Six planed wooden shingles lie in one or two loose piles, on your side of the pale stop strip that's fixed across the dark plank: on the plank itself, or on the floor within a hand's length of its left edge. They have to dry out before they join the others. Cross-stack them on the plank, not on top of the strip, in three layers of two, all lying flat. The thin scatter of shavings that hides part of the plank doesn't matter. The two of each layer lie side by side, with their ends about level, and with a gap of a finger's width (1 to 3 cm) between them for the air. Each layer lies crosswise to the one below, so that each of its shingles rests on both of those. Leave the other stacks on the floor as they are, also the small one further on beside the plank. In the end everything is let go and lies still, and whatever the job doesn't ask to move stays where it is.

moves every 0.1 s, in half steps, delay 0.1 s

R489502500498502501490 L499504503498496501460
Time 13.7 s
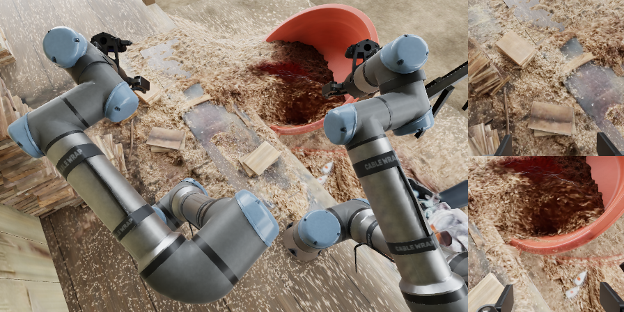C561 R590652388502589545600497500088 L424651389502588547600498500087

R477506502498504501490 L498506505498494501460
R466508502496506502490 L497508508496490502460
R458510504497508503490 L495512509496488502490
R456512505495510504500 L495512509494488501471
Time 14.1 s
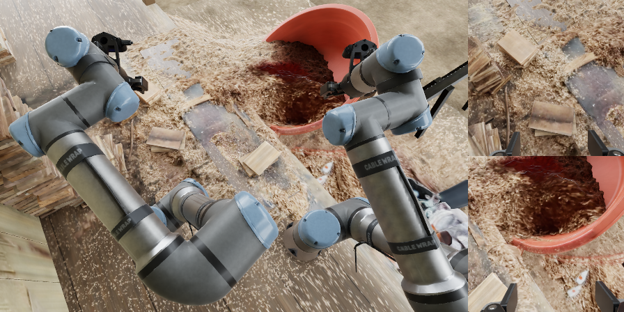C561 R587653388503590544600498498077 L424651390500589546600499503058

R453512504495510504500 L495514509494488501486
R453512504495510502500 L496514511494488501500
R453510504495510502500 L496512511495488502500
R454510505496508502500 L496514511496488502500
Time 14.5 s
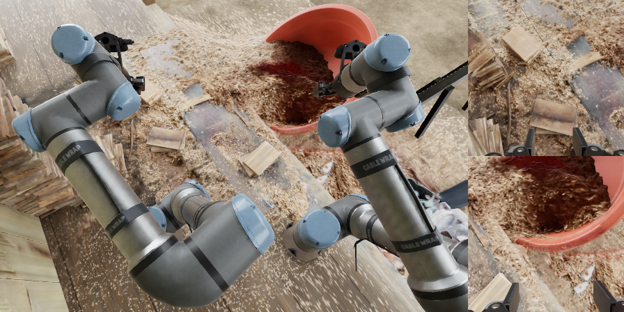C561 R581654389503591542600499494077 L423653391497590544600499508043

R454512505496508502500 L495516509496486500500
R454514505496508502500 L495518509496486500500
R454514505496510502500 L493518510496486500500
R453516504496510500500 L493518510496488500500
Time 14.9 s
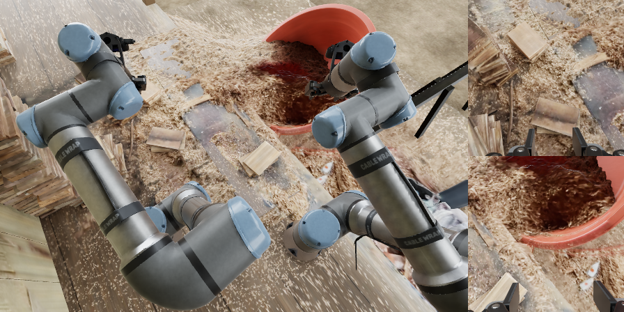C561 R576656389504591541600500491077 L423654392494590542599500513043

R453516504496510500500 L493518510496488500500
R453516504496510500500 L495518509495488498500
R456514505496508500500 L495518509495488498500
R456514505496508500500 L495518509495488498500
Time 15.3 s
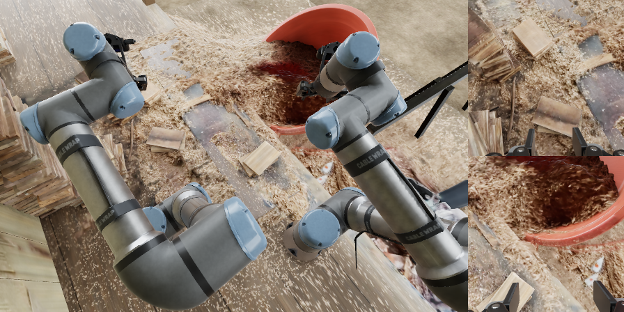C561 R570658389505592539599500487077 L422656393493591540598500518043

R456514505496508502500 L495518509495488498500
R456516505496508502500 L495520509496488500500
R454516505496508502500 L495520509496488500500
R454518505496508500500 L497520508496488500500
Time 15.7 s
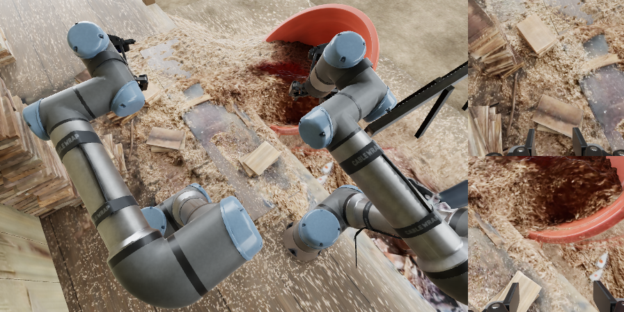C561 R565660390506593537599500483077 L422658394491592538597500523043

R454518505496510500500 L497520508496488500500
R454518505496510500500 L497520508495486498500
R456518505496510500500 L495520509495488498500
R456518505496508502500 L495522509495488498500
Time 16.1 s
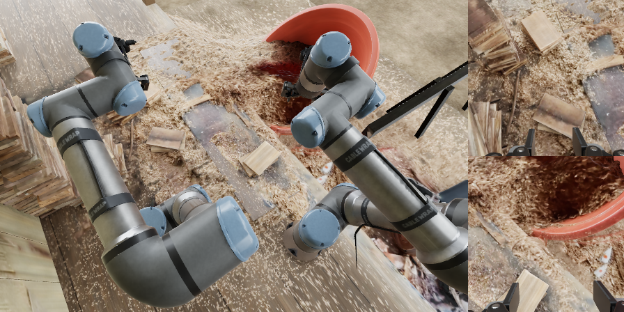C561 R559662391507593535598500480077 L421661395489593536596500529043

R457518506496508502500 L495522509495488498500
R455518507496508502500 L495522509495488498500
R455518507496508502500 L495522509495488498500
R452518506496508502500 L497522508495488498500
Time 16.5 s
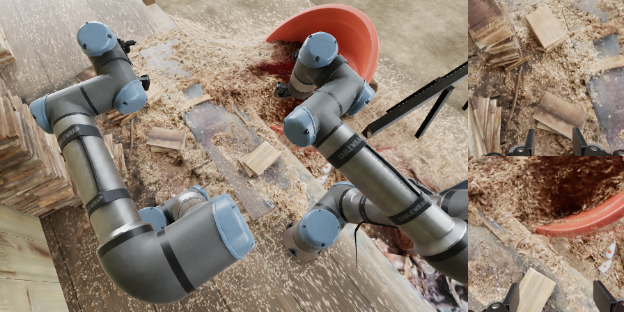C561 R554665391508594533597500476077 L421663396489594533594500533043

R452518506496508502500 L496522506496488500500
R452518506496510502500 L496522506496486500500
R459516506496508502500 L496520506497488499500
R459516506496508502500 L496520506497488499500
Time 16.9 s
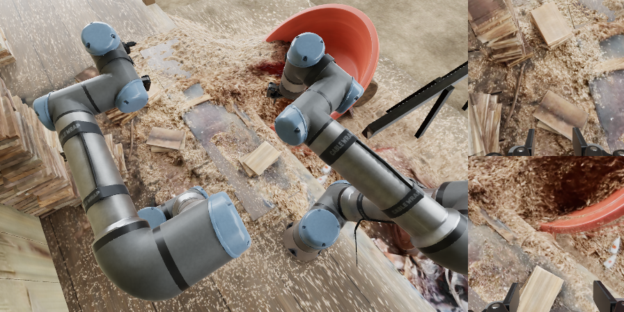C561 R549667392509595531596500473077 L420666396487594531592500538043

R459518506496508502500 L496522506497488497500
R456518505496508502500 L496522506497488497500
R456520505496508502500 L494524507495488498500
R454520505496508502500 L494524507495488498500
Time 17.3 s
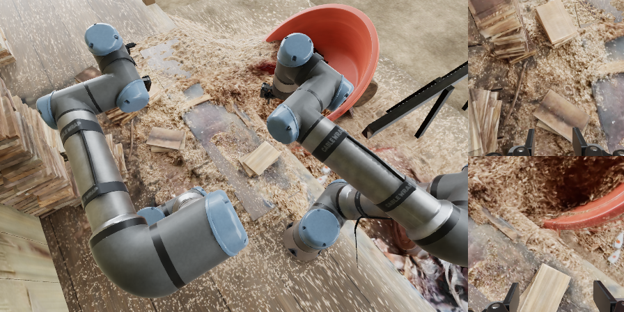C561 R544669392509595529595500470077 L420668397487595529590500543043

R454520505496508502500 L494524507495488498500
R454520505495508502500 L497524508495488498500
R457518506496508502500 L496522506497490497500
R457518506496508502500 L496522506497490497500
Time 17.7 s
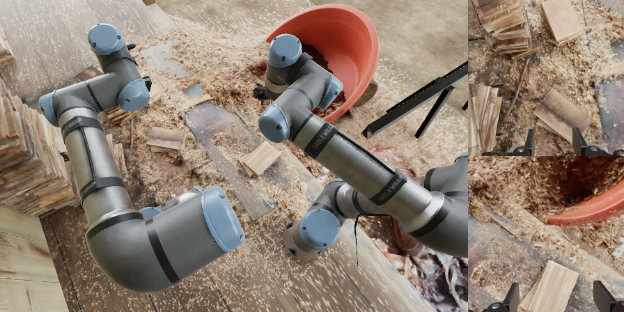C561 R539672393510596527594500466077 L419671398486595526588500547043

R457520506496508502500 L496522506497490497500
R457520506496508502500 L496524506497488497500
R455520507496508502500 L496524506495488498500
R455520507496508502500 L496524506495488498500
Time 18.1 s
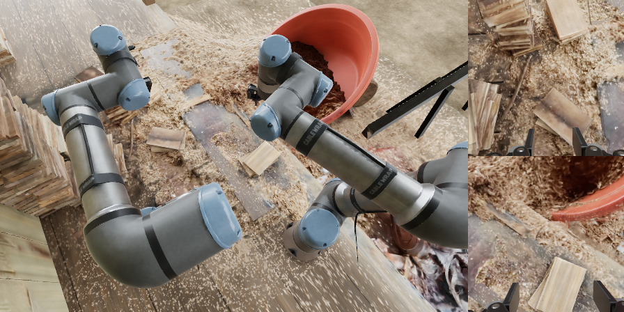C561 R534675394510596525593500463077 L419673399486596524586499551043

R454522505496510502500 L496524506495488498500
R454522505495510502500 L496524506497488497500
R457520506497508503500 L496524506497488499500
R457520506497508503500 L496524506497488497500
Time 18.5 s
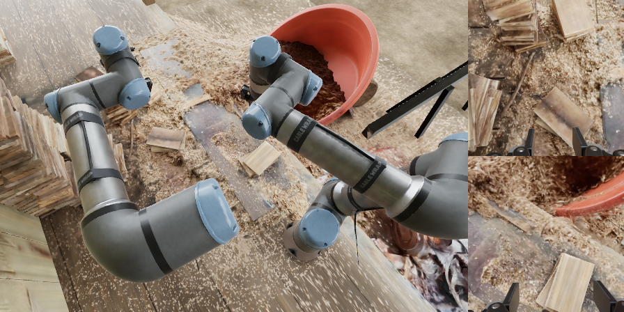C561 R529677394511597523592499460077 L418676399486597522583500555043

R457520506497508503500 L496524506497488497500
R457522506496508502500 L496524506497488497500
R455522507496508502500 L496526506497488497500
R455522507496508502500 L495526504497488497500
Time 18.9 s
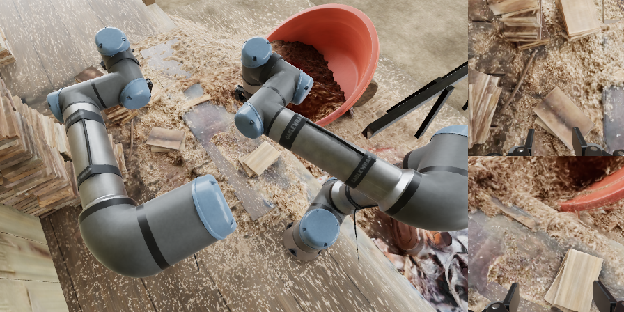C561 R524680395511597521590500457077 L418679400486597520580500560043

R455522507496508502500 L495526504497488497500
R454522505495508502500 L495526504497488497500
R457522506497508503500 L495524504497488497500
R457522506497508503500 L496524506497488497500
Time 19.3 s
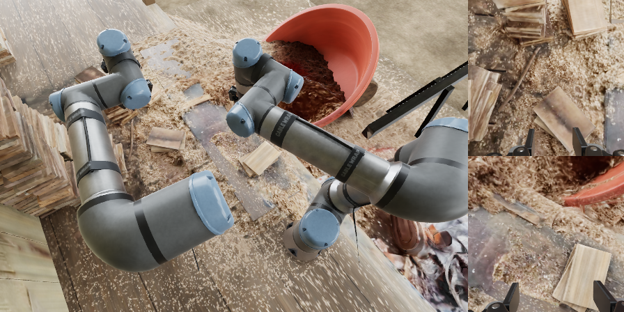C561 R519683396511598519589499454077 L417682400486597518577499564043

R457522506497508503500 L496524506497488497500
R455522507497508503500 L496526506497490497500
R455522507496508502500 L497526503497490497500
R455522507496508502500 L497526503497488497500
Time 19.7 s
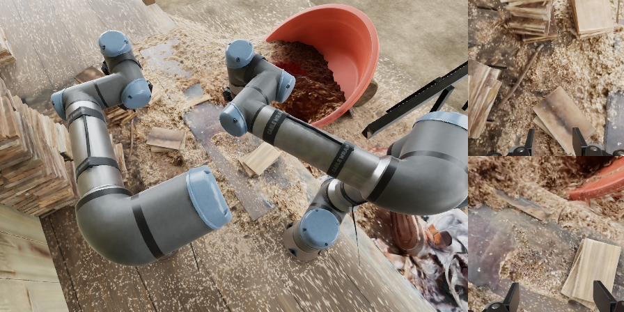C561 R514686396510598518587500451077 L417685401486598516574499567043

R455524507496508502500 L497526503497488497500
R455524507495508502500 L495526504497488497500
R455524507495508504500 L495526504497488497500
R455524507497508503500 L495526504497488497500
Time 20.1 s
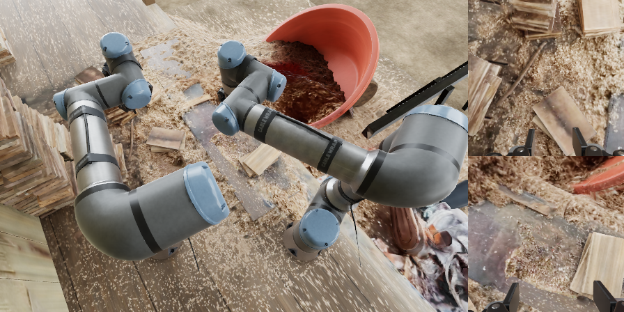C561 R509688397510598516585500448077 L416687401487598514571499571043

R455524507497508503500 L495526504497488497500
R455524507497508503500 L497528503497488497500
R455524507496508502500 L497528503497488497500
R455524507496510502500 L497528503497488497500
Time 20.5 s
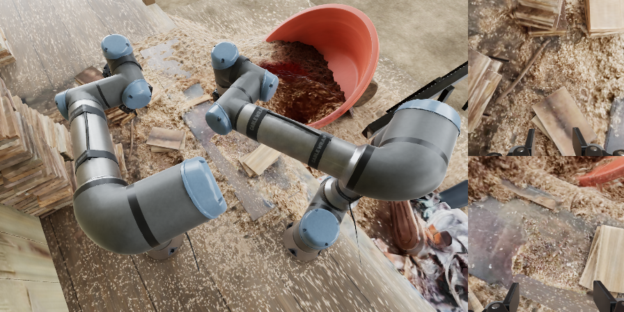C561 R504691398509599514584500445077 L416691402487598512567500574043

R455524507496510502500 L495528504497488497500
R455524507497510503500 L495528504497488497500
R455524507497508503500 L495526504497490497500
R455524507497508503500 L495526504497490497500
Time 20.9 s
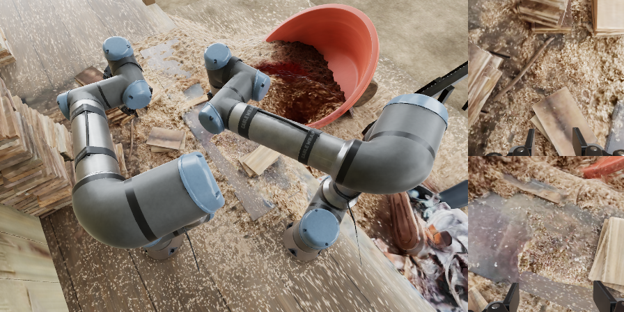C561 R499694399509599512582500442077 L415693402488599510564500577043

R456524509497508503500 L497526503496490495500
R456524509497508503500 L497528503496488495500
R456524509497508503500 L495528504498488495500
R455526507497508503500 L495528504498488496500
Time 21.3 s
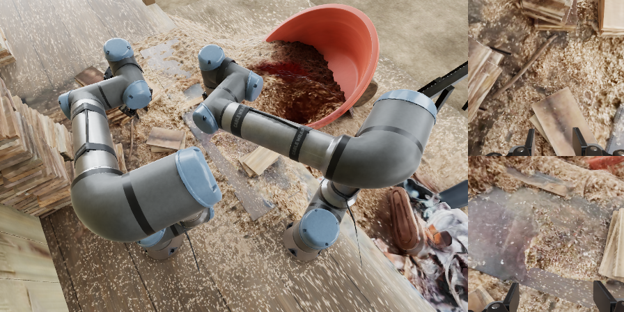C561 R493697400508599511579500439077 L415697403489599508560500580043

R455526507497508503500 L495528504498488496500
R455526507496508502500 L495528504498488496500
R461522507496508502500 L496526502497488497500
R461522507496508502500 L496526502497488497500
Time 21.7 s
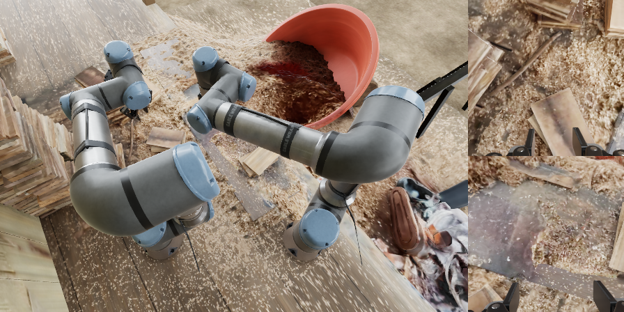C561 R488701401508599509577500437077 L414700403490599507556500583043

R459522507497508503500 L496526502497490497500
R459524507497508503500 L496526502498490496500
R458524508497508503500 L495528502498488496500
R456526509497508503500 L495528502498488496500
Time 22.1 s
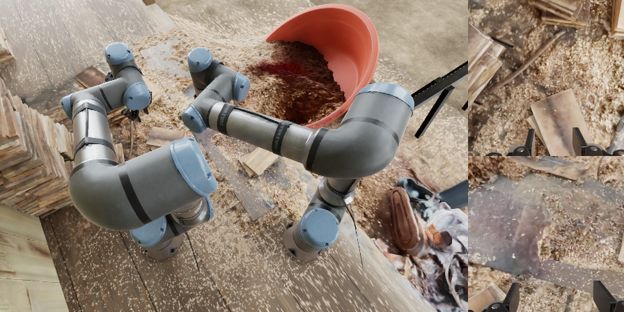C561 R484703401507599507575500434077 L414703403491599505552500585043

R456526509497508503500 L495528504498488495500
R456526509497508503500 L497528503498488495500
R459524507497506503500 L497526503498490496500
R459524507497506503500 L496526502498490496500
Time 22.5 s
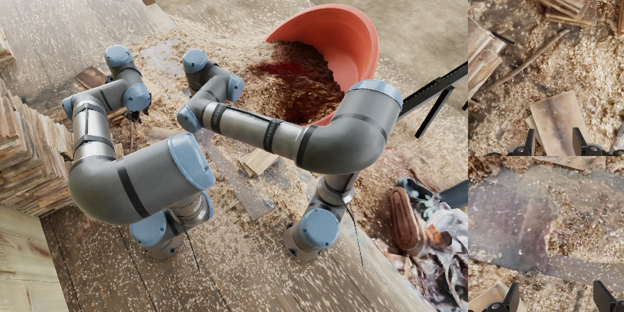C561 R479707402506600506573500432077 L414706404493600504548500588043

R459524507497508503500 L496526502498490496500
R459524507497508503500 L496528502498488496500
R458526508497508503500 L496528502498488496500
R458526508497508503500 L496530502498488496500
